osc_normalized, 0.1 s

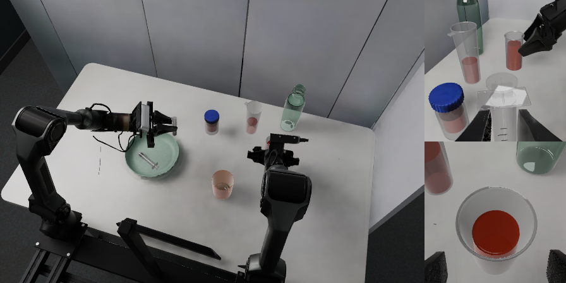R 421 -254 78, 73 9 -67, 12 -99 0, 71. L 360 73 186, 39 -88 -28, -91 -41 1, 16. Camera -209 -231 1119, 50 15 -85, 29 -96 0

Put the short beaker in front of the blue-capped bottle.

[0.032, 0.005, -0.031, 0.000, 0.000, 0.000, -0.54, 0.000, 0.000, 0.000, 0.000, 0.000, 0.000, 1.00]
